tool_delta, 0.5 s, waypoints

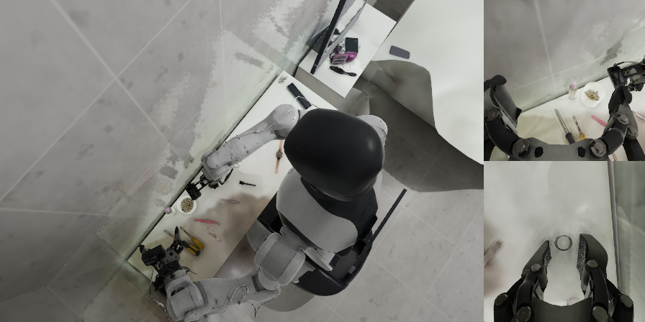R -148 1366 206, -21 97 -15, -59 0 81, 36. L -290 1101 -23, -47 28 84, 88 3 48, 120. Camera 1383, 0 98 22, 100 0 0

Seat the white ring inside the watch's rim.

R498499506500501499501
